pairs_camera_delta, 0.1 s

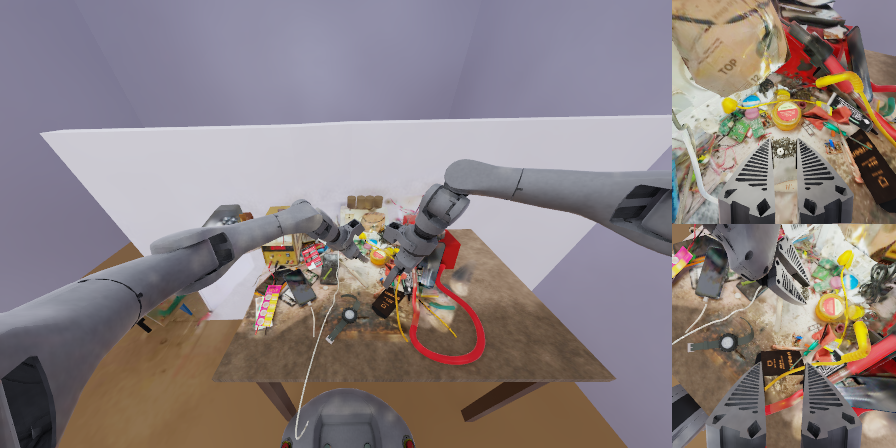R 202 192 662, -13 72 69, 74 -40 55, 72. L 119 144 825, 53 44 72, 53 49 -69, 42. Base. Camera 663, -2 -82 -58

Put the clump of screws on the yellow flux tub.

R: position x=+0 y=+0 z=+0 rotation rx=-0.1 ry=-0.1 rz=-0.1 grip=+2 | L: position x=+9 y=-7 z=+1 rotation rx=-0.4 ry=-0.9 rz=-0.6 grip=-3 | base forward=+0 left=+0 turn_left=+0.0
